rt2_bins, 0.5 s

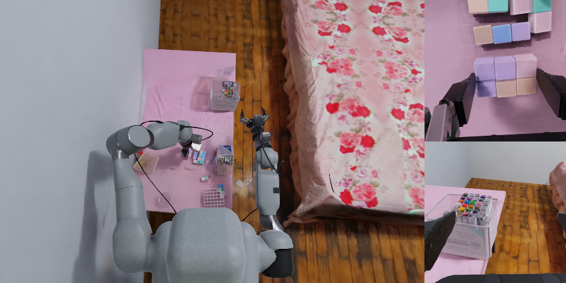R 665 -219 261, 96 13 -25, 14 -99 0, 100. L 497 113 41, 0 0 -100, -97 23 0, 60. Camera 56 -6 1448, 34 -1 -94, 1 -100 2

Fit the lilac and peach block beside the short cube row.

0 128 128 128 128 128 128 0 127 123 111 128 128 128 130
